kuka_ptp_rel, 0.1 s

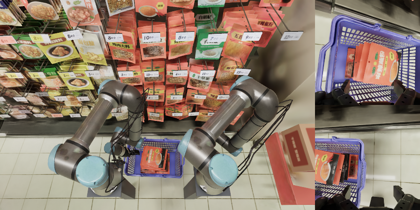R joints 45 -2 112 -16 80 -47, 251 -261 436, 7 16 -98, 2 -99 -16, 87. L joints 70 6 102 -34 113 -27, 257 195 363, 8 -45 -89, 4 -89 46, 88. Camera -143 -10 1857, 50 1 -87, -1 -100 -2

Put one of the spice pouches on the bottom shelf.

R: PTP_REL {A1 -0.03, A2 -0.04, A3 -0.01, A4 0.05, A5 0.00, A6 0.01}
L: PTP_REL {A1 -0.13, A2 -0.02, A3 0.13, A4 -0.27, A5 -0.15, A6 -0.25}
